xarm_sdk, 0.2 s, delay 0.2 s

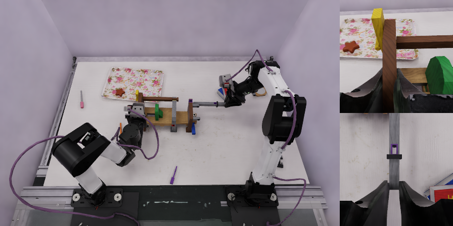R 383 -234 116, 1 70 -72, 100 -3 -2, 13. L 347 146 124, 100 -5 2, -5 -100 0, 14. Camera -189 24 952, 53 -1 -85, 0 -100 0
right.set_servo_cartesian([382.5, -233.6, 115.7, -178.7, -44.0, 87.4])
right.set_gripper_position(126)
left.set_servo_cartesian([346.8, 145.9, 124.2, -2.0, -88.9, 179.0])
left.set_gripper_position(138)

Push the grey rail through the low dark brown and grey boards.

right.set_servo_cartesian([384.3, -228.5, 109.9, -179.1, -44.0, 87.6])
right.set_gripper_position(0)
left.set_servo_cartesian([346.8, 145.8, 124.2, -0.3, -88.9, 177.2])
left.set_gripper_position(0)
